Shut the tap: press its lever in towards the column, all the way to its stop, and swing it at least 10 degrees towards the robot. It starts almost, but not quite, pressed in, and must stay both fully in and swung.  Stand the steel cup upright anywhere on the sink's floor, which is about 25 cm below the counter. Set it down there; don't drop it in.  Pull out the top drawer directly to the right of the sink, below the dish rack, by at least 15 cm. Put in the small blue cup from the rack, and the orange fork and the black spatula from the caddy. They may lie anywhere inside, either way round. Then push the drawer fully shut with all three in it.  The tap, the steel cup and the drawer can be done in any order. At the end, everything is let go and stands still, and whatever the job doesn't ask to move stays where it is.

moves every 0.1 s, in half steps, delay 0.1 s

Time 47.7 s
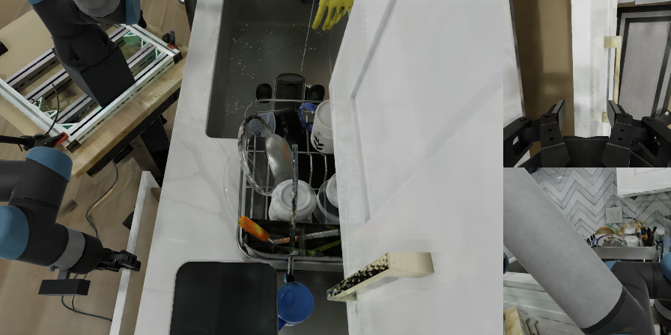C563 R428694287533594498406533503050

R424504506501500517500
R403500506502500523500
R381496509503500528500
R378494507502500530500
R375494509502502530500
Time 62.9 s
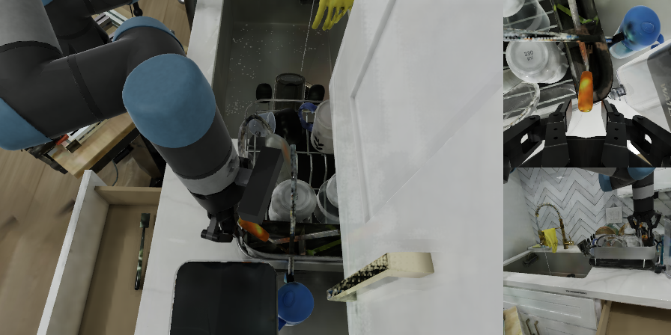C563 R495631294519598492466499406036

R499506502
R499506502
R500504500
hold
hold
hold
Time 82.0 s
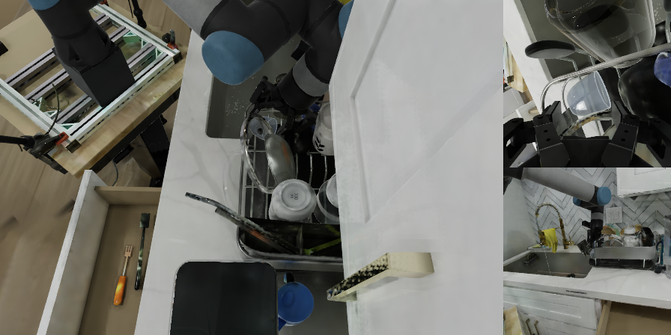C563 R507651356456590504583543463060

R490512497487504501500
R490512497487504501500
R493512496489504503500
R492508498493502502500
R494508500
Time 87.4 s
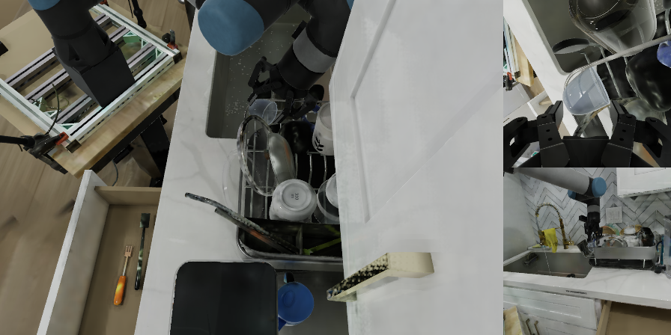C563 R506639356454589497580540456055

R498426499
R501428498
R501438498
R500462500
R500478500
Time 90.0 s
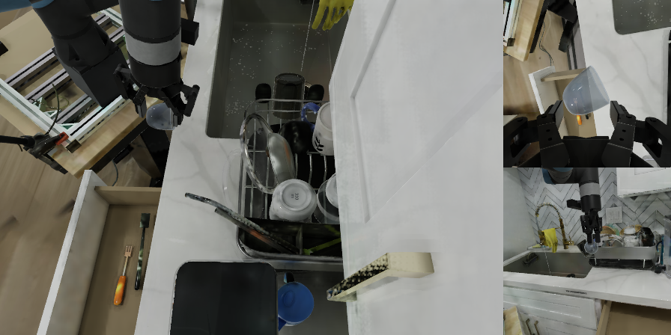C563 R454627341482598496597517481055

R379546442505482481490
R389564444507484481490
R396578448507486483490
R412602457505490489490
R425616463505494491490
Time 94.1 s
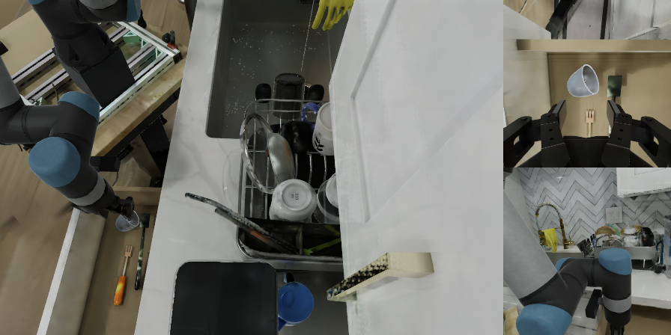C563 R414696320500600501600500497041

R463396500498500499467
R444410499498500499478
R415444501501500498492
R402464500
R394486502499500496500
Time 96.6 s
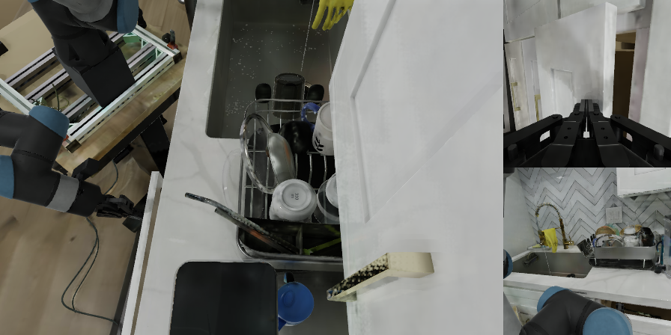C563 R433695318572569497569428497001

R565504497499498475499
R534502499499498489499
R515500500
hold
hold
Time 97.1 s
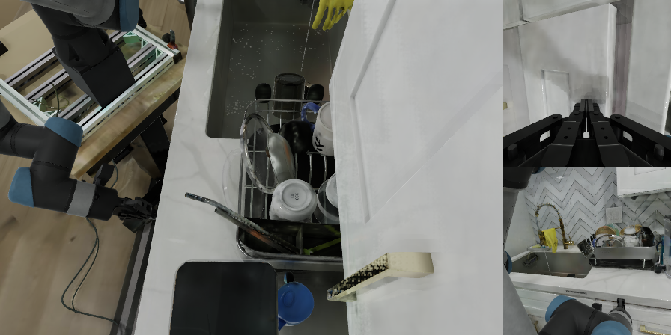C563 R443696318582557497557418498001

hold
R504500499
R506500500
R506500500
R506500500
R506500500
R504500499
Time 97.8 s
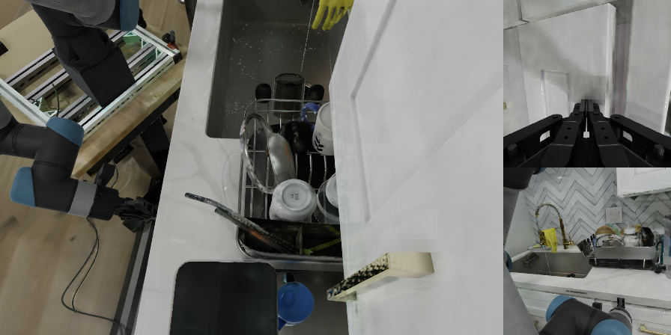C563 R444696318582557497557418498001

hold
hold
R494500500
R485500500
R487500501
R494498500
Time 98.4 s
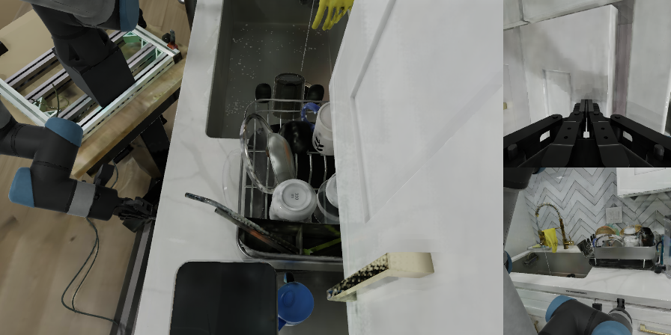C563 R443696318582557497557418498001

hold
hold
R489482501500500506540
R481466501501500513540
R466438501500500523540
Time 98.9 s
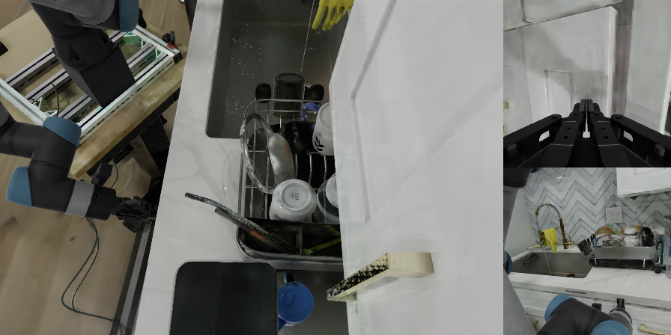C563 R443695318582558498558418498002

R458422503500500529540
R453414504501500534540
R458420503502502532540
R468440502500502523532
R477456500500500516520
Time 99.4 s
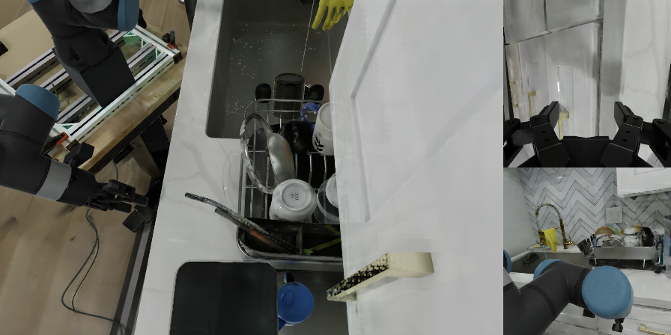C563 R433678319566575498575434497071

R489478501500500508507
R496490501
hold
hold
hold
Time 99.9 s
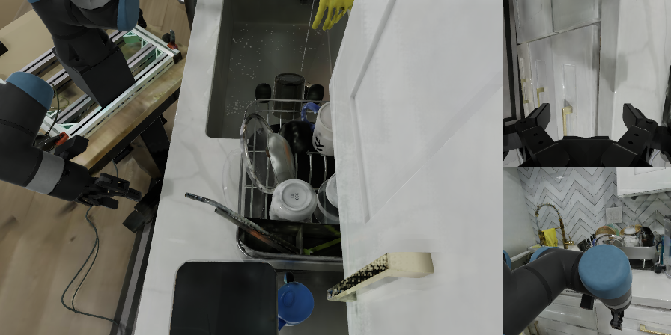C563 R431674319561579498579439497085

hold
hold
hold
hold
hold
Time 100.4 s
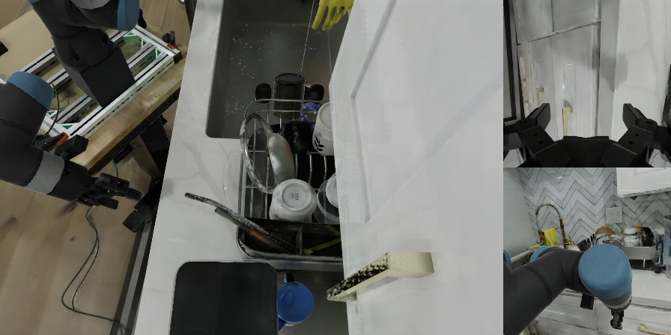C563 R431674319561579498579439497085

hold
hold
hold
hold
hold
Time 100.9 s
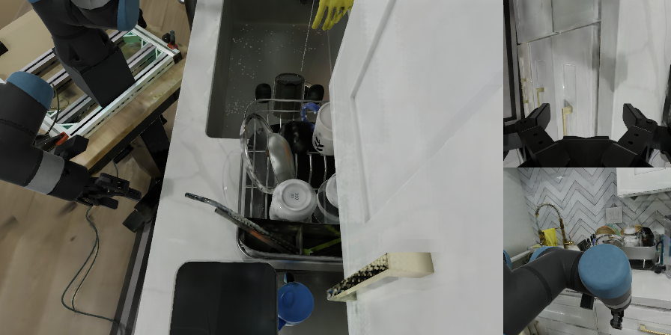C563 R431674319561579498579439497085

done
